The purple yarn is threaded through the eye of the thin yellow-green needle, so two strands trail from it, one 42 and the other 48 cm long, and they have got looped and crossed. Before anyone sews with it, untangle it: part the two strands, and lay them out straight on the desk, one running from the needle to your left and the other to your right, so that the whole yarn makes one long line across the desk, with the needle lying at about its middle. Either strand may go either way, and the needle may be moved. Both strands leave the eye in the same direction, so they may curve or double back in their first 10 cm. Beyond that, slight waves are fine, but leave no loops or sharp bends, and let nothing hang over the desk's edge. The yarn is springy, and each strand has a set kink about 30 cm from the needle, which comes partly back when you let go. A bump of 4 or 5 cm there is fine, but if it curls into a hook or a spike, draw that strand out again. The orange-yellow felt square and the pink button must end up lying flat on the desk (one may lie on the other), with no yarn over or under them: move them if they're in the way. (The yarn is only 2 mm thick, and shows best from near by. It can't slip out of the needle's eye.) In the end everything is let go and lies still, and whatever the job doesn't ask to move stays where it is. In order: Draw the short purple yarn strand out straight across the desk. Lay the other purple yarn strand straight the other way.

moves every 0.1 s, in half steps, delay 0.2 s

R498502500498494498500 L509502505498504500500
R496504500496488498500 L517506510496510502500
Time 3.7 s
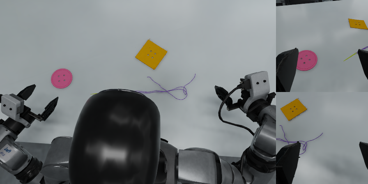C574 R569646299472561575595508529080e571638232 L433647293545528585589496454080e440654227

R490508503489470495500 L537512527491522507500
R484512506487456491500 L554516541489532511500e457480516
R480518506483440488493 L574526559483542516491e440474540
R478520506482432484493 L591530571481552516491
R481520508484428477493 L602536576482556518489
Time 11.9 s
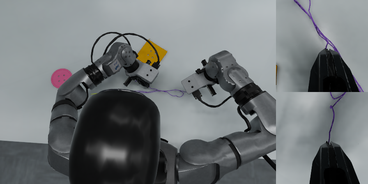C574 R557671305502600502458500591000e575615263 L510678305550580465444499417000e454640290

R502496496 L508488495499502494500
R502494498 L508486499499502494500
R502494500 L506484499499502494500
R502496500 L504486500
R502496500 L504490502
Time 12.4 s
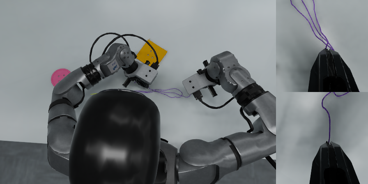C574 R557670304502600501460500592000e575613262 L510677304550579465444499417000e452638290

L502494502
hold
hold
hold
hold
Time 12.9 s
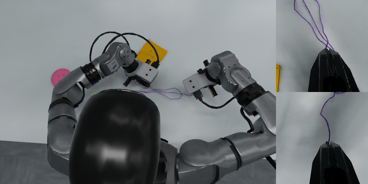C574 R557670304501600501460500592000e575612262 L511676304552578466444500417000e452638290

hold
hold
hold
hold
hold
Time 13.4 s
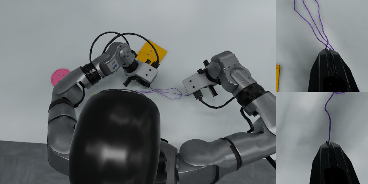C574 R557670304501600501460500592000e575612262 L510676304552578465444500417000e452638290

hold
hold
hold
hold
hold
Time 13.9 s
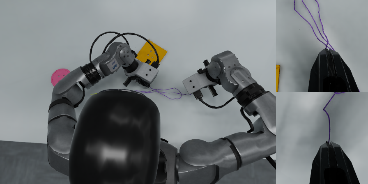C574 R557670304501600501460500592000e575612262 L510676304552578465444500417000e452638290

hold
hold
hold
hold
hold
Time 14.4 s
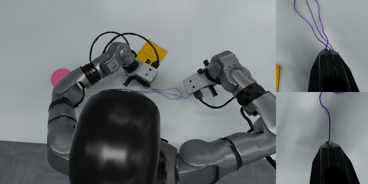C574 R557670304501600501460500592000e575612262 L510676304552578465444500417000e452638290

hold
hold
hold
hold
hold
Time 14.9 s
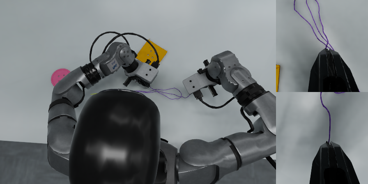C574 R557670304501600501460500592000e575612262 L510676304552578465444500417000e452638290

hold
hold
hold
hold
hold
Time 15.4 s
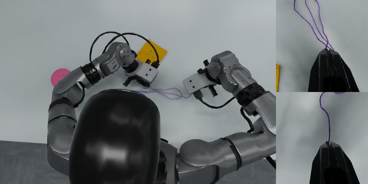C574 R557670304501600501460500592000e575612262 L510676304552578465444500417000e452638290

hold
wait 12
L492500499500498502500
R502500498500502500500 L488500497502496502500
R504498496500504500500 L471496491502490504500
R507496493500506500500 L460496482503486506500
